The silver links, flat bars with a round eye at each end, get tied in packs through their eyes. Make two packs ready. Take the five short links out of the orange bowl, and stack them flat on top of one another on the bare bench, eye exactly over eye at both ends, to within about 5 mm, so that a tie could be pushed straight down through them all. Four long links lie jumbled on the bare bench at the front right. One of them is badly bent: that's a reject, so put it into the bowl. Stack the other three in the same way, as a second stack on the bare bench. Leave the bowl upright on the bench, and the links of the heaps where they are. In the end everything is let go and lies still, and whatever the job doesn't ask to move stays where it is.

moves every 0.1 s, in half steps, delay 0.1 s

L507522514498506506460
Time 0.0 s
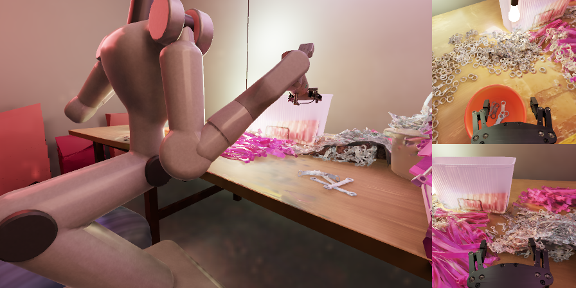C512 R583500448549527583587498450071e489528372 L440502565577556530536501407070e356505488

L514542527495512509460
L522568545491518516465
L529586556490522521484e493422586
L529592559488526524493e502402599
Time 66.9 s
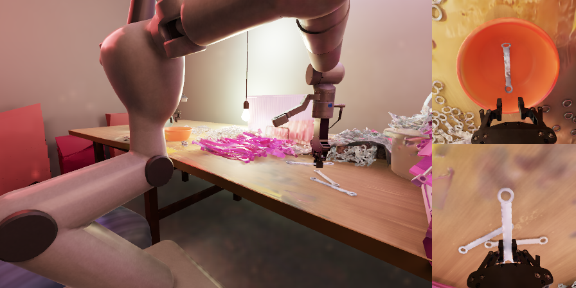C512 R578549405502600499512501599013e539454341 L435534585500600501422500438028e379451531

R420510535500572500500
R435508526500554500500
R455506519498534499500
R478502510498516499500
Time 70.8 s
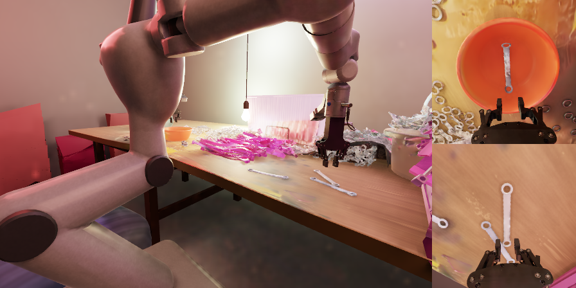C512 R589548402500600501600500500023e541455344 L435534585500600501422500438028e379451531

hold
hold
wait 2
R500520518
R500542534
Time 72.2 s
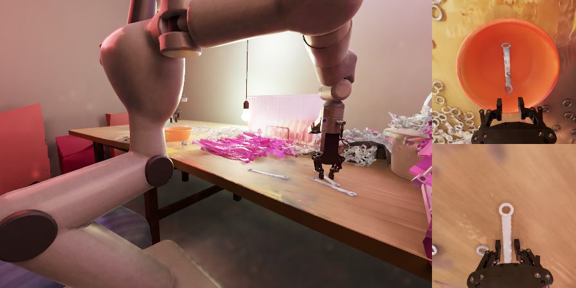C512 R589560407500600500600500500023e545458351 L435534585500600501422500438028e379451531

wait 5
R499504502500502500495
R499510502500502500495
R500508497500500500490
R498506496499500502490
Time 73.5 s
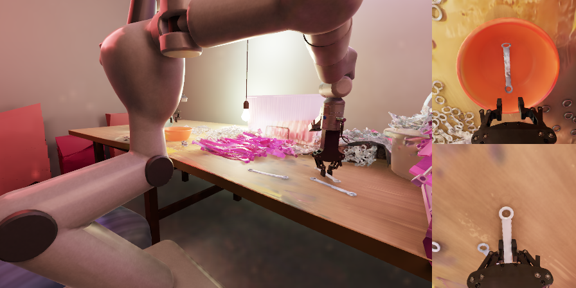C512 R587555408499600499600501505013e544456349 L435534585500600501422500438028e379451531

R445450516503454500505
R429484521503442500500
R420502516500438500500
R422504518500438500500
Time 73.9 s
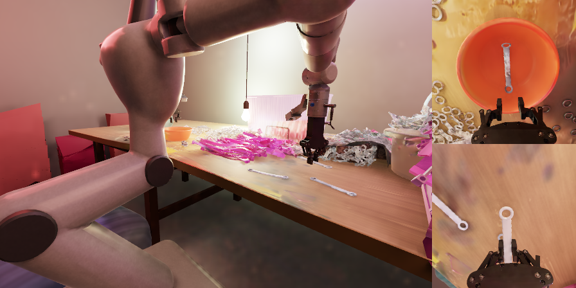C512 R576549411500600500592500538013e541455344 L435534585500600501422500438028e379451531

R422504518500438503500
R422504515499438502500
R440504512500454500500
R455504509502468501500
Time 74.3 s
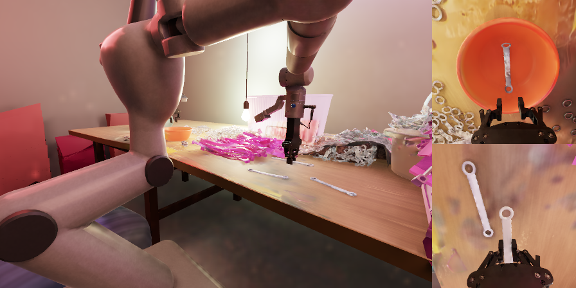C512 R561550415500600500567500574013e540455343 L435534585500600501422500438028e379451531

R480502502500484500500
R493500496
hold
hold
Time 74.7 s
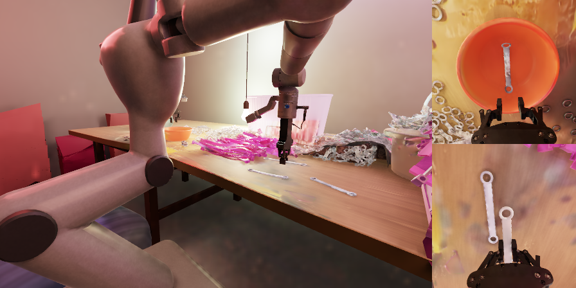C512 R557550416499600500559500581013e540455343 L435534585500600501422500438028e379451531

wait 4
R480506502498500499500
R458512503495500496500
R444520505495500496500
R438522505495498496500
R456528502
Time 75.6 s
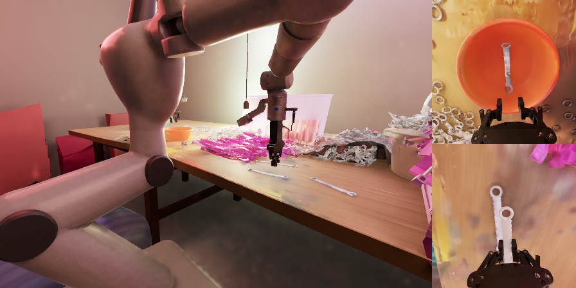C512 R548553416503600497560500580013e541455344 L435534585500600501422500438028e379451531

R473534501498498499500
R486528498
R491520498
R497512500
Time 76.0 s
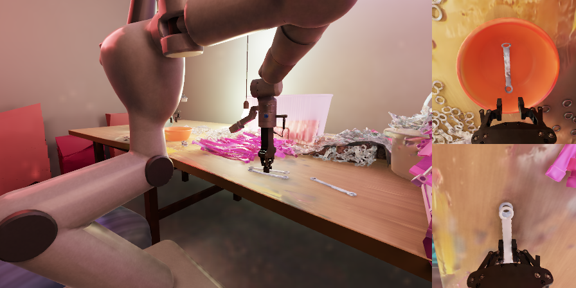C512 R545558416504600497559500581013e543456346 L435534585500600501422500438028e379451531

R500508500
R500504500
hold
hold
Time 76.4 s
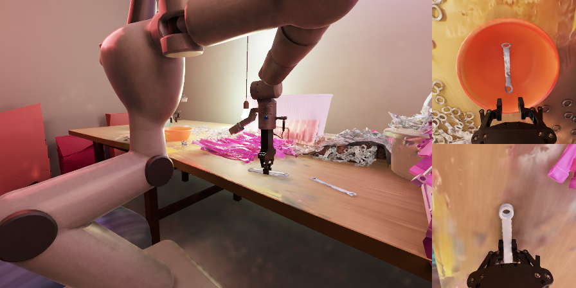C512 R545559416504600497559500581013e543456347 L435534585500600501422500438028e379451531

hold
R497502500500500500514
R497500500500500500510
R500498500500500500506
hold
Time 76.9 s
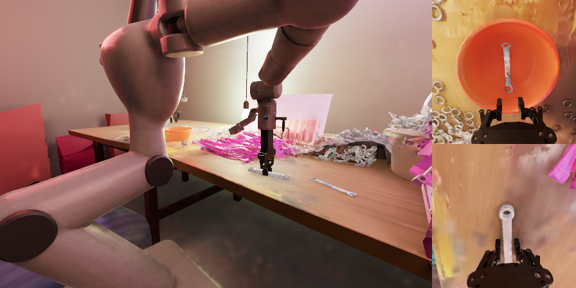C512 R545559416504600497559500581023e543456347 L435534585500600501422500438028e379451531

R500480500
R500462500
R533444483503510500500
R561436463503520500500
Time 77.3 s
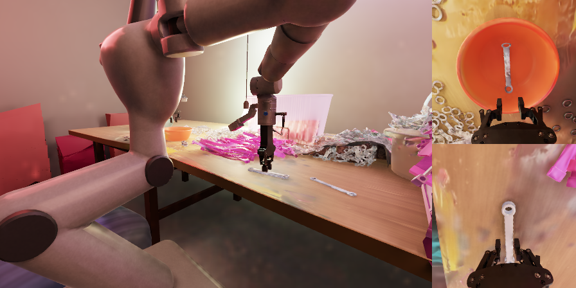C512 R546552414502600496560502580023e540456343 L435534585500600501422500438028e379451531

R591460446504530498500
R601488437506532500500
R603500428504534501500
R602500427503536503500
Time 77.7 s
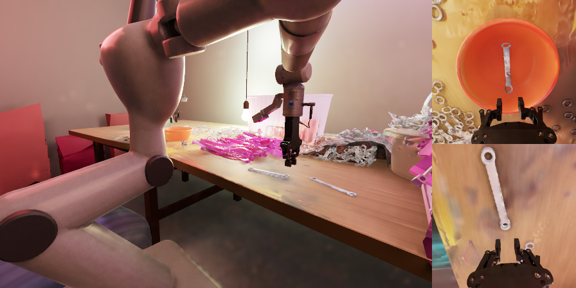C512 R562548403501600498574500567023e533457334 L435534585500600501422500438028e379451531

R602500427502536501500
R603500428503534500500
R581500442503526500500
R559500458503520500500
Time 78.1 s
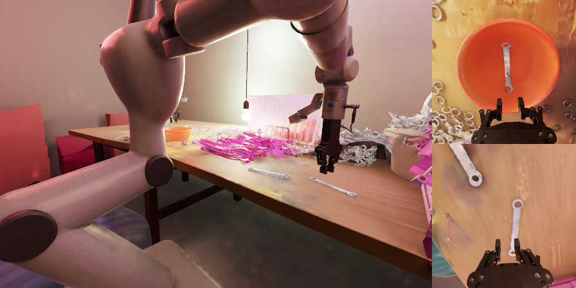C512 R581549389499600500588501548023e531458332 L435534585500600501422500438028e379451531

R530498481500510500500
R511498493
hold
hold
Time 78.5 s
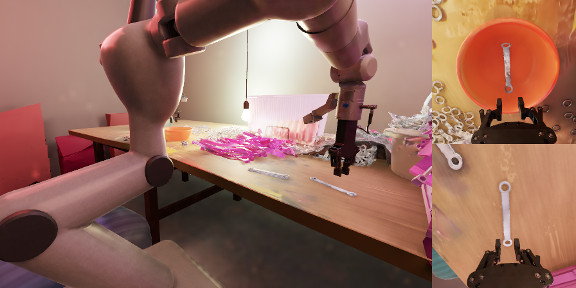C512 R587548385499600500591501542023e532457333 L435534585500600501422500438028e379451531

hold
R494520516
R486540535500498500500
R484550528
R487550515
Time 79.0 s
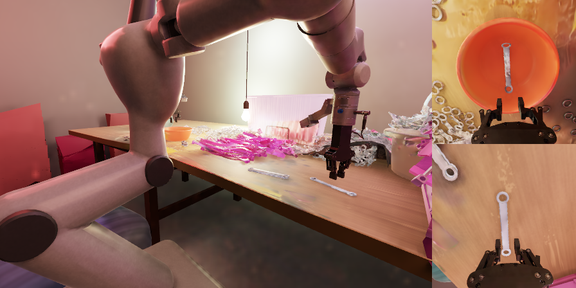C512 R586554390500600501590500543023e534457335 L435534585500600501422500438028e379451531

R493536502
R496522499
R498512499
R498508499
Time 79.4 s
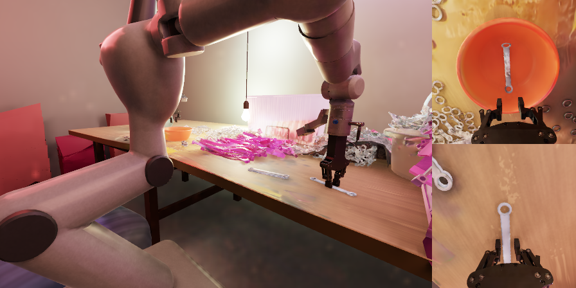C512 R585559391499600500590501543023e537456338 L435534585500600501422500438028e379451531

R498504499
hold
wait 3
R497506500500500500495
R499510502500500500495
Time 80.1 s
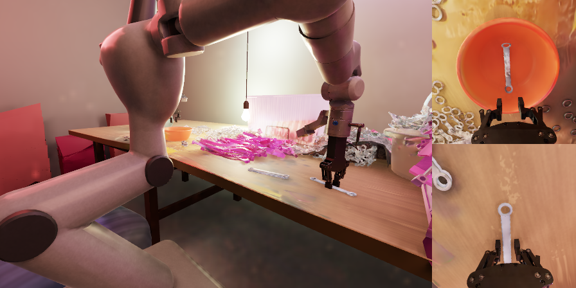C512 R585560391500600500590500543021e537456338 L435534585500600501422500438028e379451531

R499506502500500500490
R498504499500500500490
R498482499500500500492
R498462499500498500493
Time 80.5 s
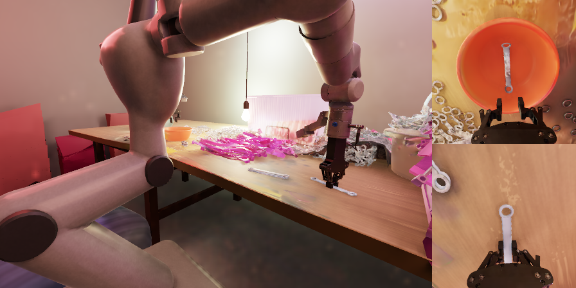C512 R584560391499600500590501543013e537456338 L435534585500600501422500438028e379451531

R484434518501490498495
R465418538501482498495
R440448564504468498505
R424486580504458498500
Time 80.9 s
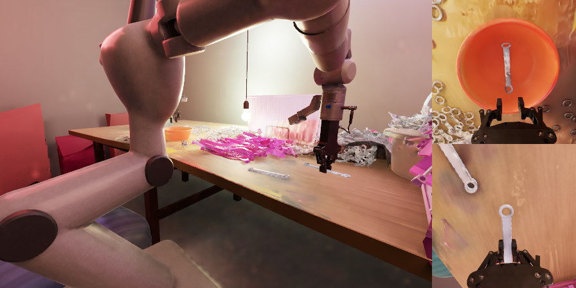C512 R579549395499600499585501552013e534456335 L435534585500600501422500438028e379451531

R413502581502454501500
R411506579499454502500
R431506559500464500500
R451504542500476500500
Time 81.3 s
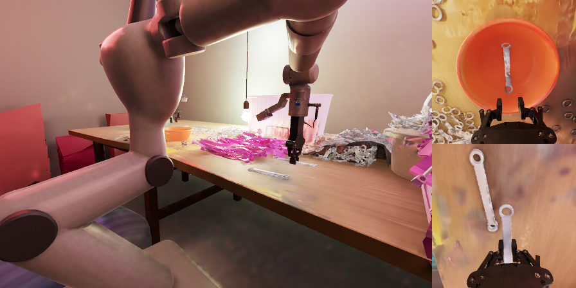C512 R561548413499600500563500578013e538455339 L435534585500600501422500438028e379451531

R476502519500488500500
R492500506
hold
hold
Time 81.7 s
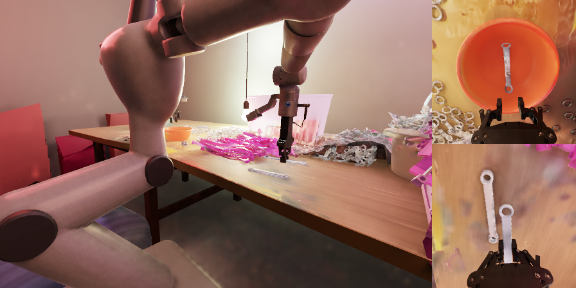C512 R558549415499600500559500581013e540455342 L435534585500600501422500438028e379451531

R480506502
R459512502
R445516500
R441520502500498500500
R457526501
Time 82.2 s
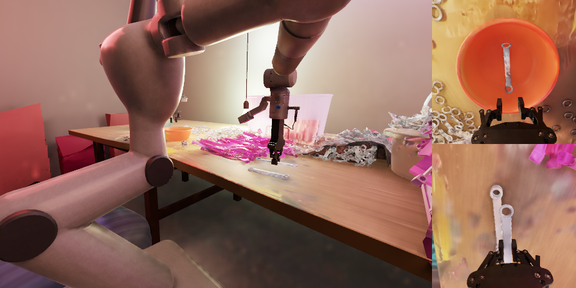C512 R548552416500600501559500581013e540455342 L435534585500600501422500438028e379451531

R474532499
R488526498
R494516498
R501510498
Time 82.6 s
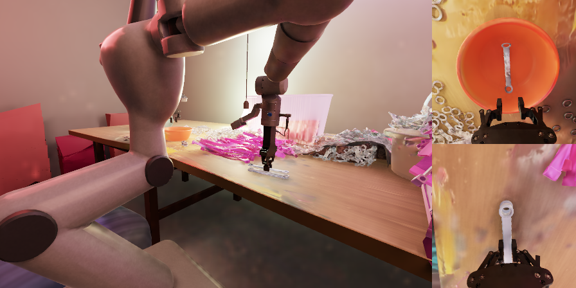C512 R545556416499600501558500581013e541456343 L435534585500600501422500438028e379451531

R501508498
hold
hold
hold
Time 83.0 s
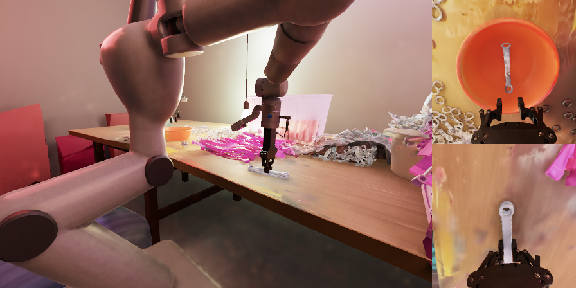C512 R545557416499600501558500581013e541456344 L435534585500600501422500438028e379451531

hold
R500500500499500502514
R500498500500500500509
R500496500500500500505
R500496500
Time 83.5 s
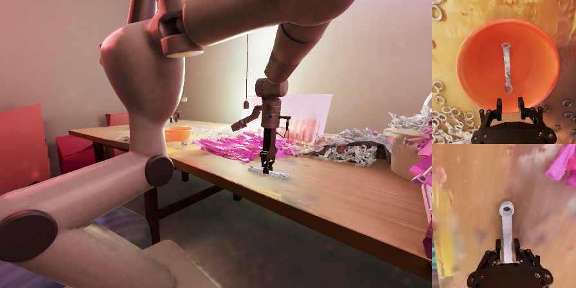C512 R545557416499600500558500581022e541456344 L435534585500600501422500438028e379451531

R502478501
R502460501
R525426490505500494500
R544398477508502491500
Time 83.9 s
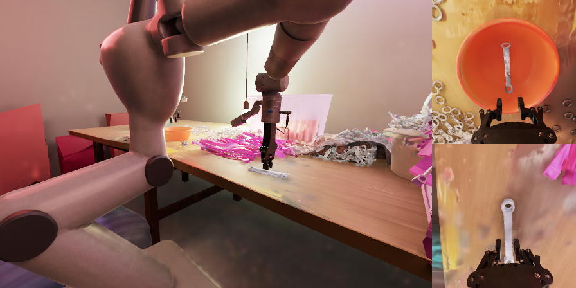C512 R545552415499600500558501582022e539456341 L435534585500600501422500438028e379451531

R550416475511504491500
R551444478513502490500
R526474485507502495500
R510490495
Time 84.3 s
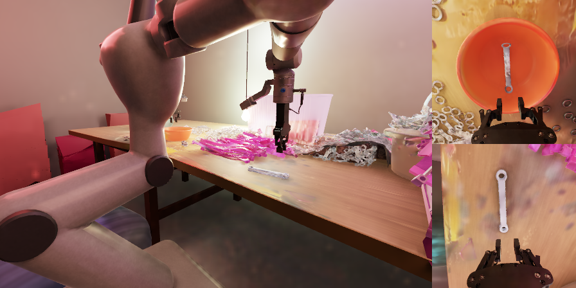C512 R554538410504600506558493581022e529458330 L435534585500600501422500438028e379451531

hold
hold
hold
hold
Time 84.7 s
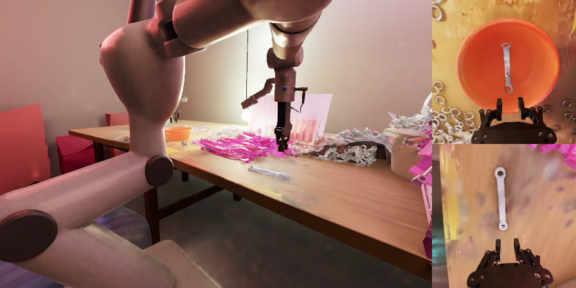C512 R554537410505600506559492581022e528459329 L435534585500600501422500438028e379451531

hold
hold
hold
hold
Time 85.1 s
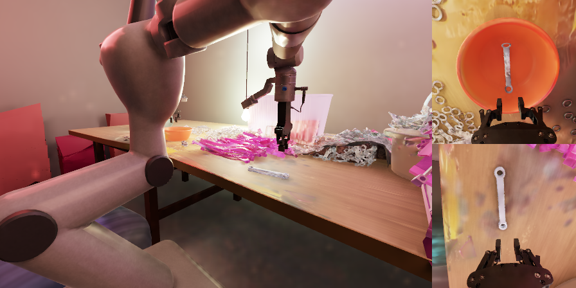C512 R554537409505600506559492581022e528459329 L435534585500600501422500438028e379451531

hold
hold
hold
hold
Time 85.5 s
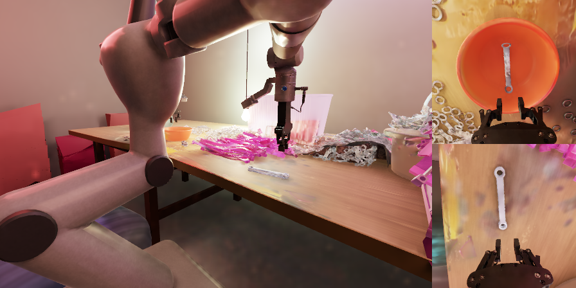C512 R554537409505600506559492581022e528459329 L435534585500600501422500438028e379451531

done
